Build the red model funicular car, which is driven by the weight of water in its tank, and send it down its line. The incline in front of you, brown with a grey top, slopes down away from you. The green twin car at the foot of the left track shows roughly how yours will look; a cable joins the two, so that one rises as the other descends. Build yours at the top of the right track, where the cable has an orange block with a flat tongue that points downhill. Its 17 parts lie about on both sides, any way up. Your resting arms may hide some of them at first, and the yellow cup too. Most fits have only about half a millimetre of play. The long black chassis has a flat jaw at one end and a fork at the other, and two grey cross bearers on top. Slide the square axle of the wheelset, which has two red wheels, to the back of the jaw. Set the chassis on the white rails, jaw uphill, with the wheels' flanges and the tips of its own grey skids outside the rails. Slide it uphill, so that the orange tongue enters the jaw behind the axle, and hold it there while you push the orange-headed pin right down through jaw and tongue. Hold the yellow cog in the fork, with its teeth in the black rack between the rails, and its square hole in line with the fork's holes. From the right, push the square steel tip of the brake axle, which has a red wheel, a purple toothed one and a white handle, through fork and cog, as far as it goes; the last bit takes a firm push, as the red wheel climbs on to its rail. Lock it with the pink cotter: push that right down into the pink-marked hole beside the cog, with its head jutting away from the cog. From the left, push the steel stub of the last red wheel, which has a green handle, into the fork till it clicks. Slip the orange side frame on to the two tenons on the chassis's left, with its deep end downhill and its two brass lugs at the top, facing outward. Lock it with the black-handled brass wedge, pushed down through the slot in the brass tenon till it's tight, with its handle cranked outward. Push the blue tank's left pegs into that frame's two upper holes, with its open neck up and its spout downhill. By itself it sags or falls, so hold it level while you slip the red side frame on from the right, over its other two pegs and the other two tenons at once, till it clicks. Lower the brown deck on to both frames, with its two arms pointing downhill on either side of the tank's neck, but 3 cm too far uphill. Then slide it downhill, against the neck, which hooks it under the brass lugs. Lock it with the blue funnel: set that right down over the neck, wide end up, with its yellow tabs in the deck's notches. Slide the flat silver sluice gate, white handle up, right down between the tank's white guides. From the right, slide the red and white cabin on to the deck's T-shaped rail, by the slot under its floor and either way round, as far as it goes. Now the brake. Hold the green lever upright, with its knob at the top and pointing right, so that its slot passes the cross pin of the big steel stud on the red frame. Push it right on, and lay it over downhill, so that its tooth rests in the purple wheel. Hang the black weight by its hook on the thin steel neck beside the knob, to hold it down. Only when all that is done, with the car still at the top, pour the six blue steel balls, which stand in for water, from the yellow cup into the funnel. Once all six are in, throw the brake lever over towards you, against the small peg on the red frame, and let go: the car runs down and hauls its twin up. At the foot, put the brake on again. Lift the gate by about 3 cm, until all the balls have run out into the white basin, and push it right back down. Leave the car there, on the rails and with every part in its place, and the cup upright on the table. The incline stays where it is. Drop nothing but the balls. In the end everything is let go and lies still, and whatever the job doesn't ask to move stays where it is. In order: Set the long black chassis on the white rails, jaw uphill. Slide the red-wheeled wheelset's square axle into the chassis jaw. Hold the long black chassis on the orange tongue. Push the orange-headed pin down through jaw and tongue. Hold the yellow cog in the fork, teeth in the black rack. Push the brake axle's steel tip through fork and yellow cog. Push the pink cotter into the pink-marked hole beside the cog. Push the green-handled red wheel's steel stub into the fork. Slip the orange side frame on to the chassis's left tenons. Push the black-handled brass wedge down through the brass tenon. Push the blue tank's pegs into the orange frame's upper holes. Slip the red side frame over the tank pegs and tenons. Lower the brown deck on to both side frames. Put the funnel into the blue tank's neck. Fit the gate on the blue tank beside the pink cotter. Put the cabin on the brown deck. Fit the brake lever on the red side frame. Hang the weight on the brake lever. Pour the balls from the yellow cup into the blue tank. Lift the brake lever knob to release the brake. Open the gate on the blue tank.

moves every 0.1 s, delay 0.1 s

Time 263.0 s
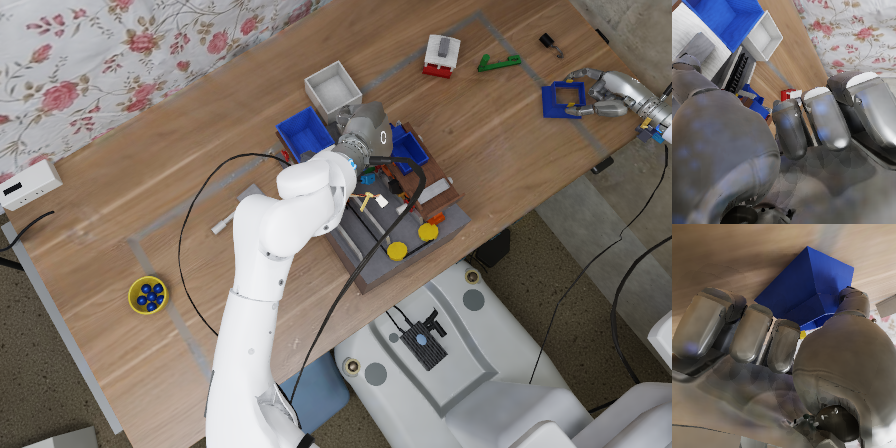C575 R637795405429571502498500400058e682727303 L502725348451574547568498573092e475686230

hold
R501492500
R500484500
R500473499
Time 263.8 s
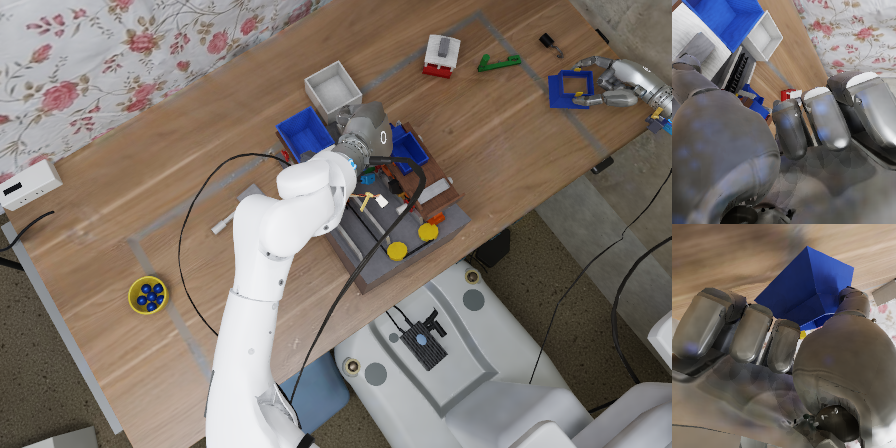C575 R637784405429570502497500400058e691722297 L502725348451574547568498573092e475686230

hold
hold
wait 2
R496496499498499502490 L501495501500499497500
R491492498496499503490 L503489503500498494500
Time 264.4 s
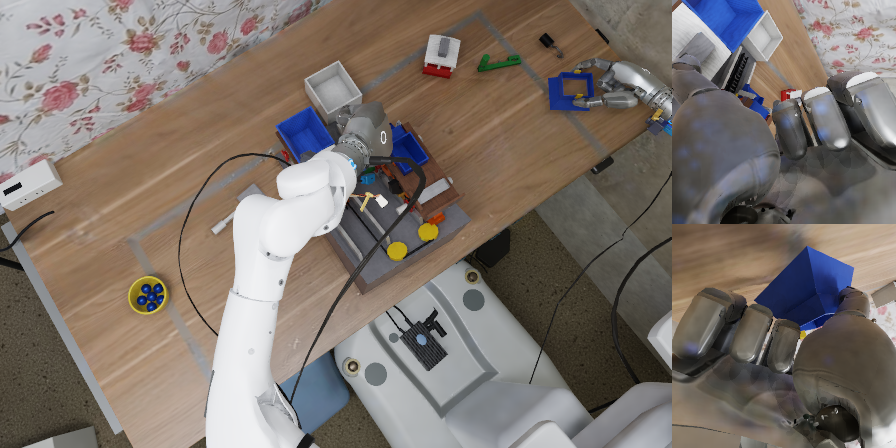C575 R637784404429570501498499400058e691722296 L502725348452574547568498573092e475685230

R481483495491497506490 L504475507500496487500
R472476491487495509490 L506463509501495481500
R463468488482493513490 L506452513502493477486
R456463486479492515490 L507449514501492474486
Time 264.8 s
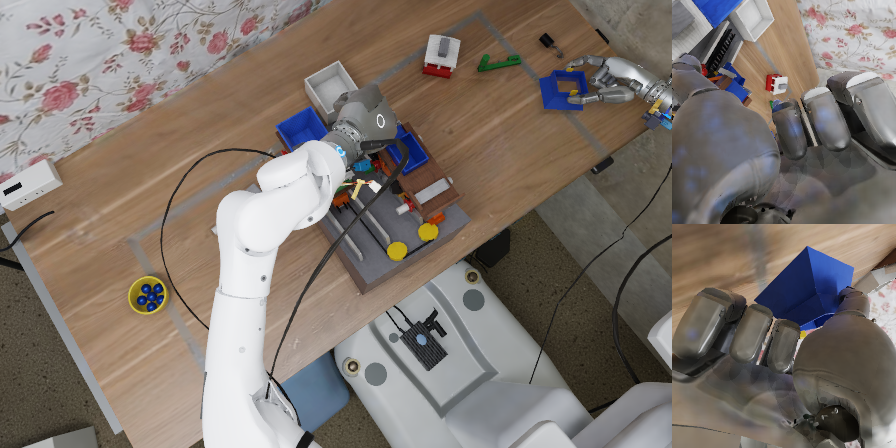C575 R628777402422561487503483401058e692720297 L506714350467583545562483577090e474684232

R453460485478491516490 L508452515501492473476
R451457486478491516490 L507456515501492473483
R451458486478491516490 L508463514501492473476
R450459485478491517490 L509468513501492473482
